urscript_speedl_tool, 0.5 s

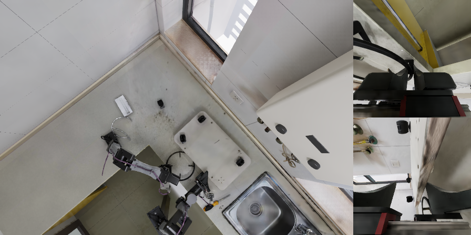R 190 1378 -140, 74 6 67, -4 100 -4, 87. L -63 1457 -100, 7 100 1, -100 7 -3, 13. Camera 1491, 0 99 16, 100 0 0

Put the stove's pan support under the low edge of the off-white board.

speedl(in_tool([0.000, 0.000, 0.000, 0.00, 0.00, 0.00]), a=5) # right
rq_move(0) # right
speedl(in_tool([-0.004, -0.012, 0.005, 0.00, 0.00, 0.00]), a=5) # left
rq_move(255) # left
